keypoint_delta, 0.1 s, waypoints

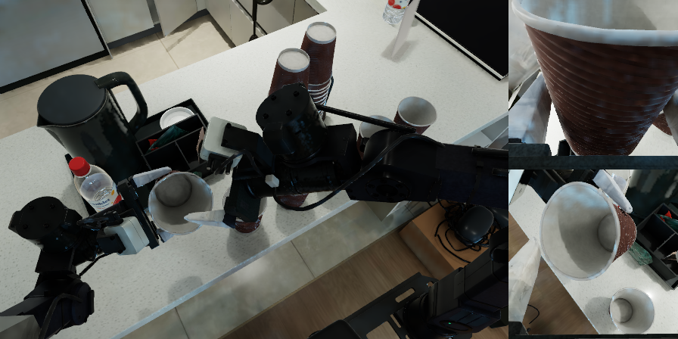R -68 415 222, -85 50 15, 15 -5 99, 97. L -119 482 231, 86 0 50, 38 66 -65, 75. Camera 736, 0 87 50, 100 0 0

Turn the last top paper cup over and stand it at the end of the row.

R503502495501505500500495508 L501502499507464488492538514
